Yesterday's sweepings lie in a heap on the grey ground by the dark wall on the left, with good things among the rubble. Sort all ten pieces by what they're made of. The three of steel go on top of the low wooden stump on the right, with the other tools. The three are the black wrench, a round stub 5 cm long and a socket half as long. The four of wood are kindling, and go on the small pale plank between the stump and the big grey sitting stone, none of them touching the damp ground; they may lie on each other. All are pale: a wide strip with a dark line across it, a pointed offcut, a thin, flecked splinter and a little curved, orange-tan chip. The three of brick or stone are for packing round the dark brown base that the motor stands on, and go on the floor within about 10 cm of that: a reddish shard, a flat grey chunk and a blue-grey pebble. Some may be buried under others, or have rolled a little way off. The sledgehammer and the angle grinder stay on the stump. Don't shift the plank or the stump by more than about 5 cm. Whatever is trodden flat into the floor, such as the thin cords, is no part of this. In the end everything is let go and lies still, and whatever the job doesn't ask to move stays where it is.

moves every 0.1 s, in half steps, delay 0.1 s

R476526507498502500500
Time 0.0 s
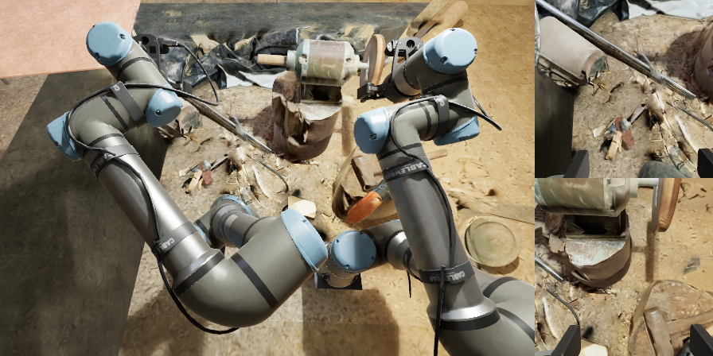C562 R581651389501587549600501497088 L434654397504589546600499493087

R455552513498504500500
R425588521496508500500
R413602523494510502500
R400614528492512502500
R398616530494510502500
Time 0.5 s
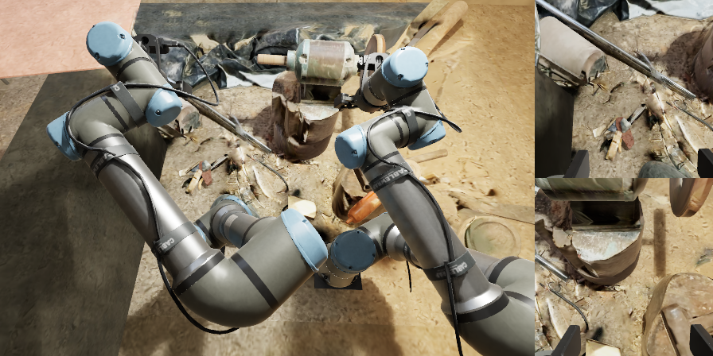C562 R567667393502589546600502491088 L434654397504589546600499493087

R398620530494510500500
R398620528494510500500
R398620528492512501500
R398618528494512500500
R398620528494512500494
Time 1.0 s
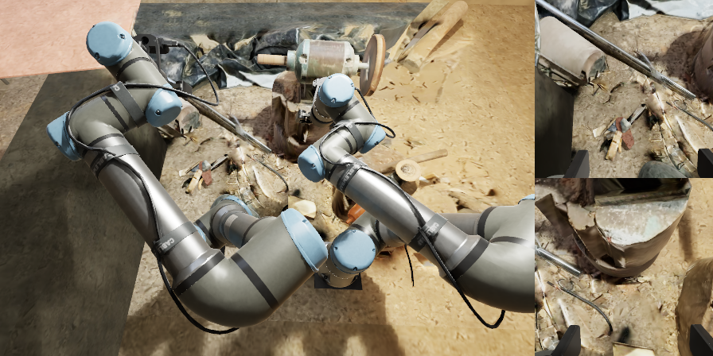C562 R543694400505591541598502483088 L434654397504589546600499493087

R398620528494510500494
R395618527492510502488
R395616525492510502494
R389612519492512502489
R385608517494512500495
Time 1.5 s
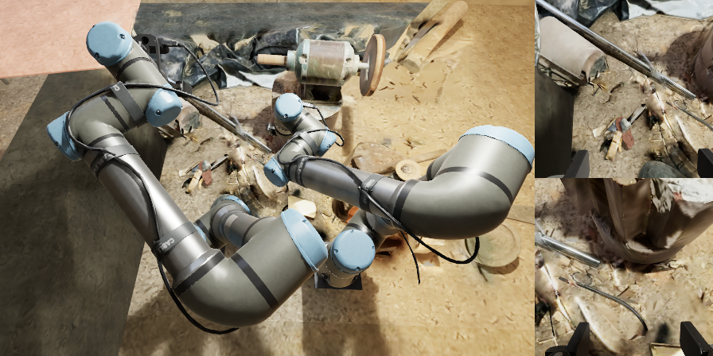C562 R519721406508593535597502474075 L434654397504589546600499493087

R378604512494510500489
R376602508494510500495
R370594502494510502489
R368590498494512502494
R363584493494512502489
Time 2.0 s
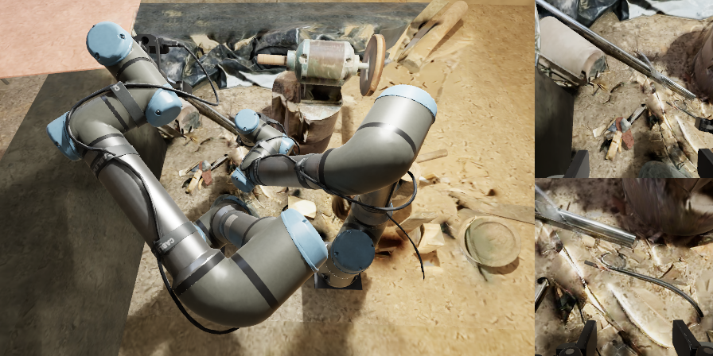C562 R491745408510595529594501466062 L434654397504589546600499493087

R361582487492512501495
R359574481492510502490
R358570477492510501495
R356564473496506500494
R354560469
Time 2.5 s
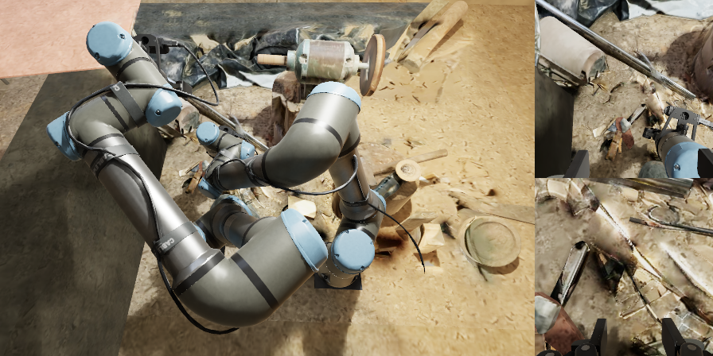C562 R458762405511597523591500458048 L434654397504589546600499493087

R360552467
R366548466
R382542471
R394538475
R417530479
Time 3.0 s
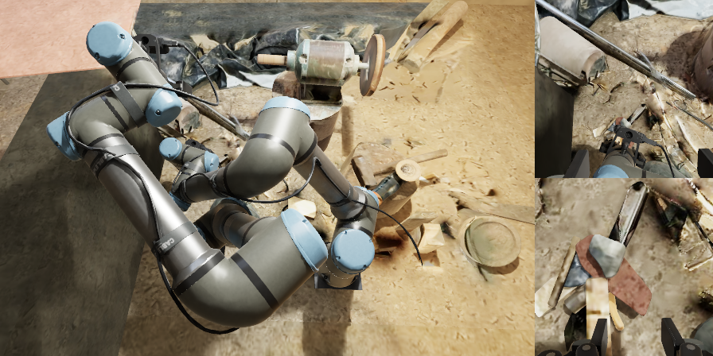C562 R427774398511597523590500457048 L434654397504589546600499493087

R429526480
R461514490
R484506497
hold
hold
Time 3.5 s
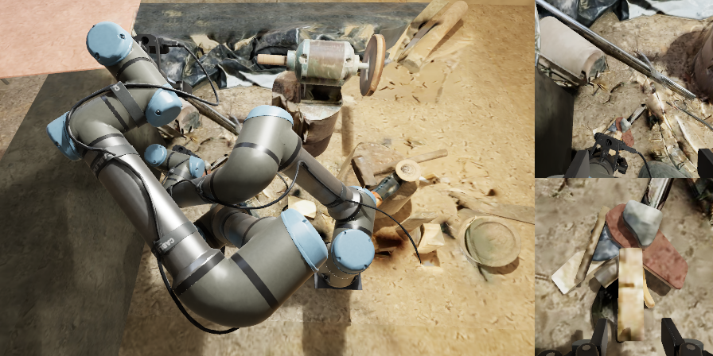C562 R416778395511597523590500457048 L434654397504589546600499493087

R502528506
R505556512498498502500
R505570514
R507564512
R505550510
R503536510
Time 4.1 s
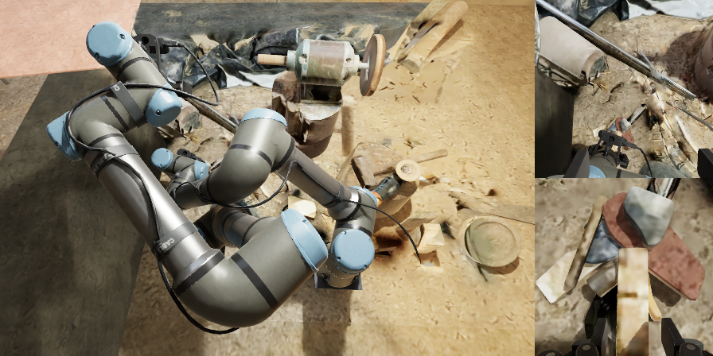C562 R417789397510597522591500458048 L434654397504589546600499493087

R500522506
R502516504
R500514502
R500512504
R500508502500500500460
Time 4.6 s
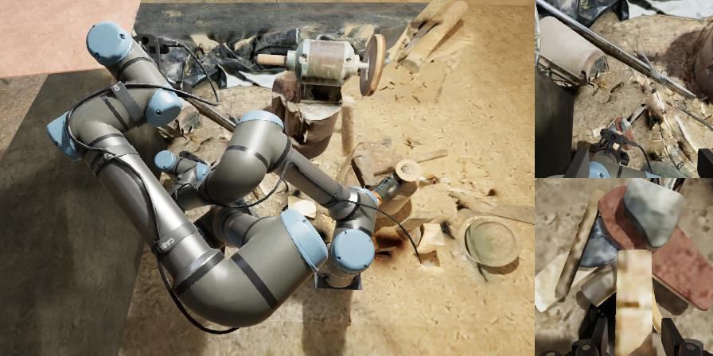C562 R418794398510597522591500458048 L434654397504589546600499493087

R500502502500500500460
R500502500500498500460
R500502500500498500471
R500502500500500500473
R500502500500500500473
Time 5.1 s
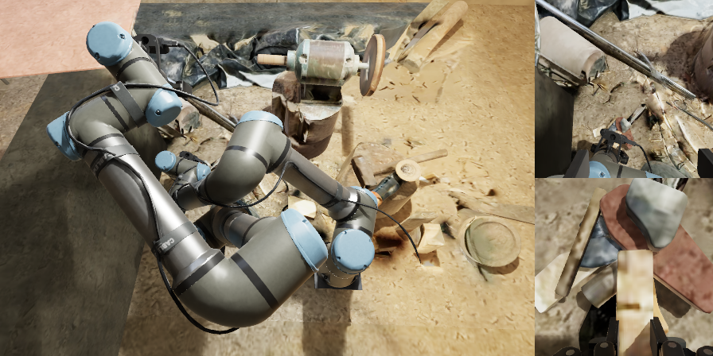C562 R418795398510597522591500459027 L434654397504589546600499493087

R500502500500500500473
hold
R500486500
R500470500
R502440500
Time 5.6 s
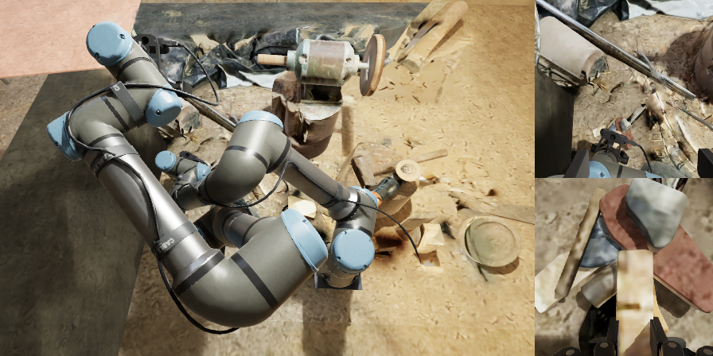C562 R418794398510597522591500459027 L434654397504589546600499493087

R502424500
R516408503
R532404506
R557418512
R569438514
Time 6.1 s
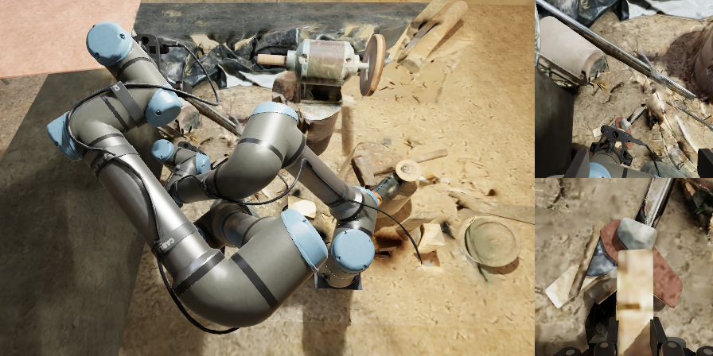C562 R422776399510597522591500459027 L434654397504589546600499493087

R571462516
R565472514
R539486508
R516492503
hold
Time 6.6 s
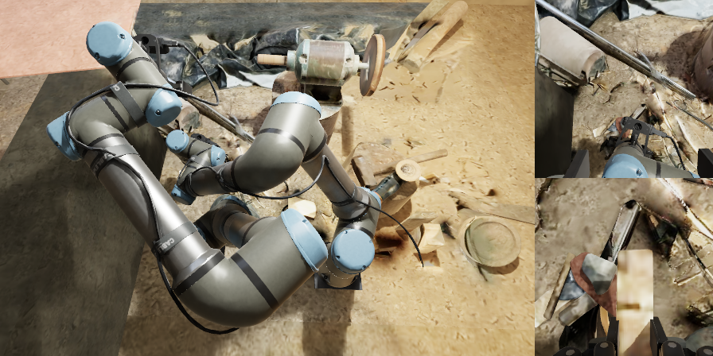C562 R435769402510597522591500459027 L434654397504589546600499493087

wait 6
R533498508
R565496516498498500490
R610492529494494502490
R628490534492490502490
R646490533490490503490
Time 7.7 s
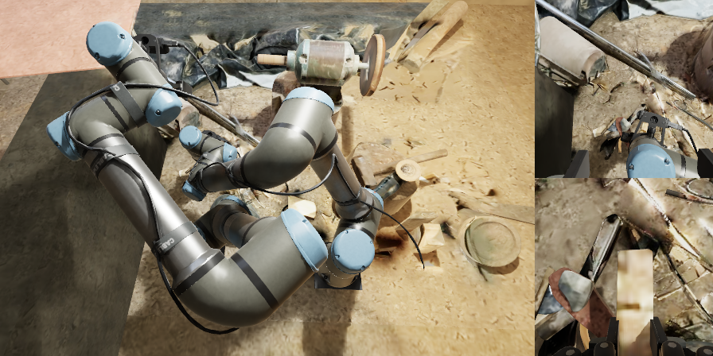C562 R449767405509597520592500461027 L434654397504589546600499493087

R648492525490490503490
R653496506490490503490
R654498490492488502490
R650502468492488502490
R645504455490488503490
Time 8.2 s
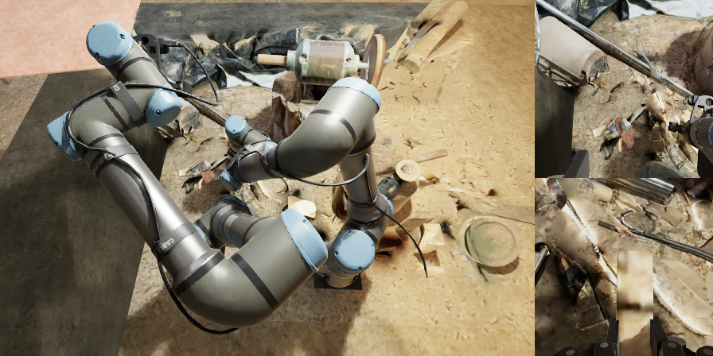C562 R484766407506599514595499469027 L434654397504589546600499493087

R636508433490488503490
R631510420490488503490
R625512410492490504490
R624512408490490503490
R622512406490488503490
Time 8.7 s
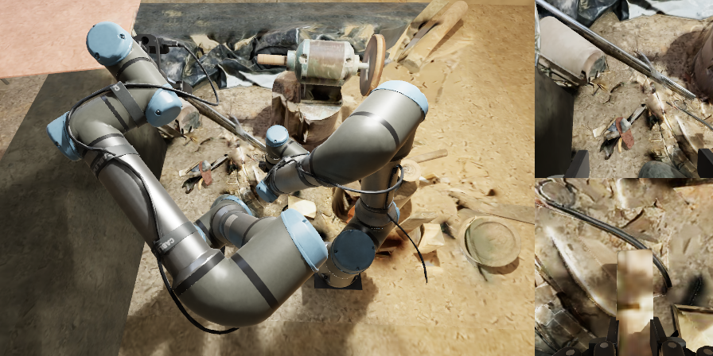C562 R515768390502600506598499479027 L434654397504589546600499493087

R622512406490488503490
R618518408494490502490
R617522410494492502490
R594546426
R575568443
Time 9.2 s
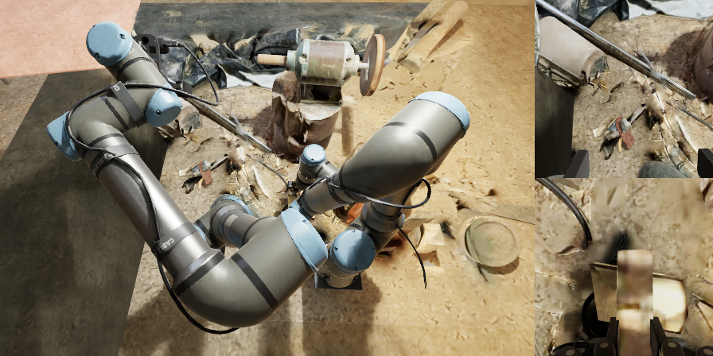C562 R542773369500600500599500487027 L434654397504589546600499493087

R542584467
R525582482
R506568496
R504554496
R500534500
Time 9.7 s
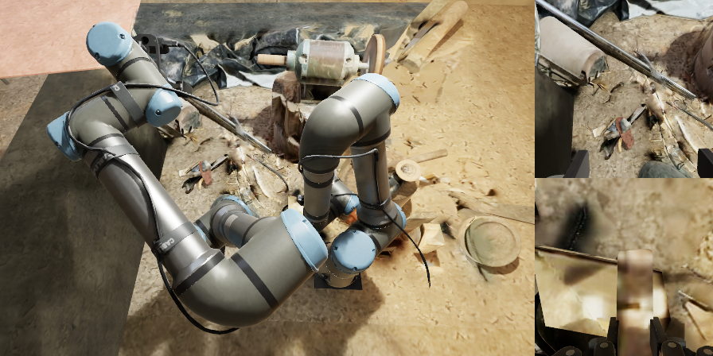C562 R550789363500600500599500487027 L434654397504589546600499493087

R500526500
R500512502
R502506500
R500500502500502500514
R500502500500502500511
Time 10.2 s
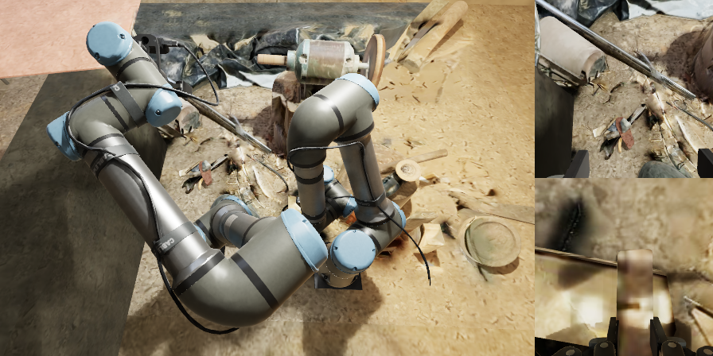C562 R550793362500600500599500487027 L434654397504589546600499493087

R500502500500502500511
hold
hold
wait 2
R500466500
R500432500
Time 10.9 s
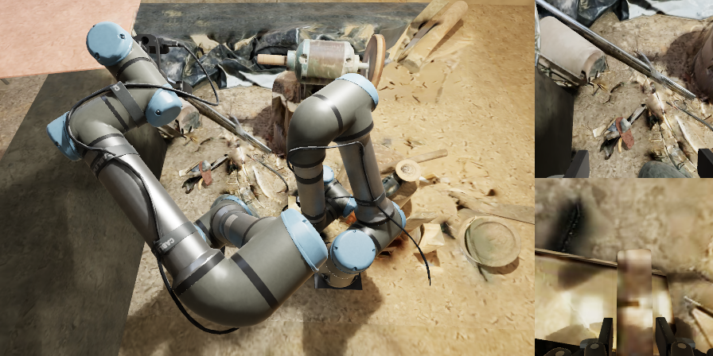C562 R550793362500600500599500486038 L434654397504589546600499493087

R481394513
R463384522
R419408551502508500500
R390444567502518500500
R369478580500524500506
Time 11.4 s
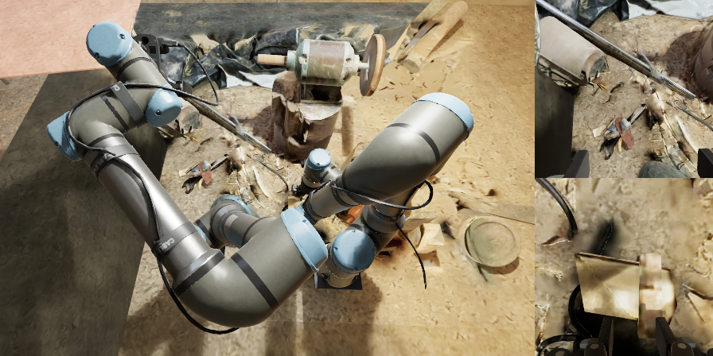C562 R541772368500600500599500483038 L434654397504589546600499493087

R371484578500524500506
R369490578500524500509
R369490578500524500500
R369490576500524500506
R369490576500524500500
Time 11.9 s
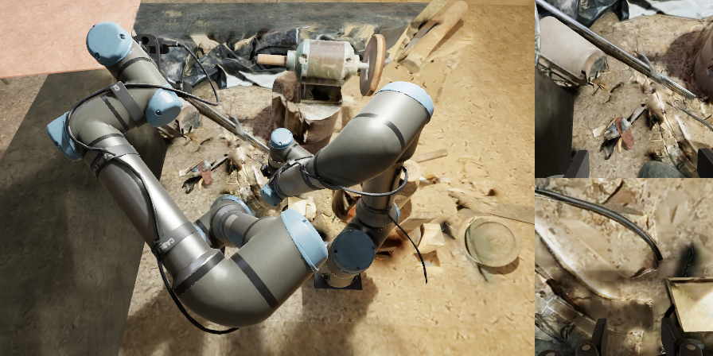C562 R510769386500600500593500464048 L434654397504589546600499493087

R364492573500524500506
R364496571500524500500
R362498565500522500506
R362500561500522500500
R357504557500524500500
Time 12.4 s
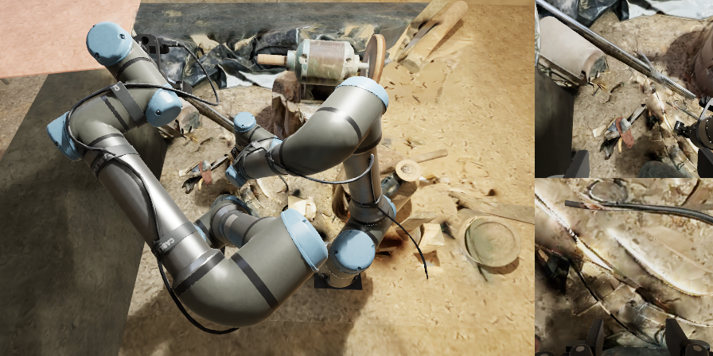C562 R479768403500600500585500447055 L434654397504589546600499493087

R357506553500524500500
R363510547500522500500
R368510542500520500500
R386510535500514500500
R398508532500506500500
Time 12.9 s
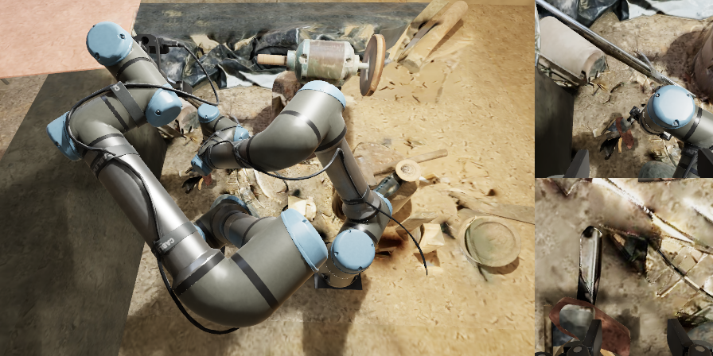C562 R447769414500600500574500433057 L434654397504589546600499493087

R419508525
R429508520
R463504510
R484502505
hold
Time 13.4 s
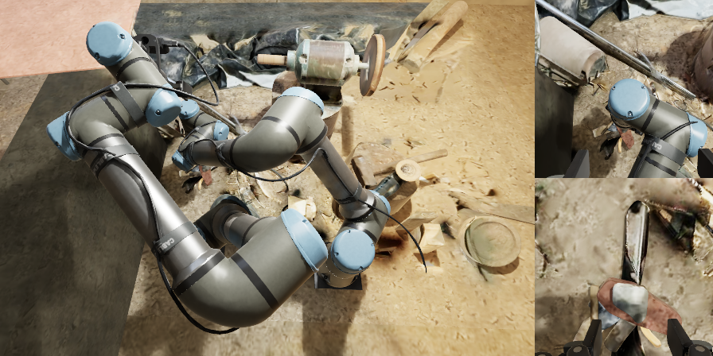C562 R431771419500600500573500432057 L434654397504589546600499493087

hold
R502528504500504500500
R502558508500508500500
R503576510500510498500
R502572508500508498500
R500554506
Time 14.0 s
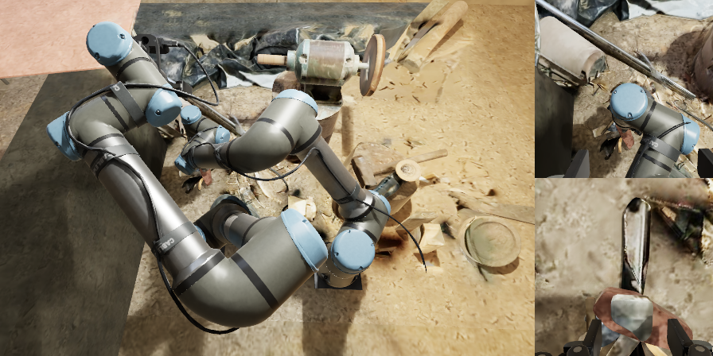C562 R432781420500600500570500429057 L434654397504589546600499493087

R500542504
R500526504
R500520504
R500514502
R500512502
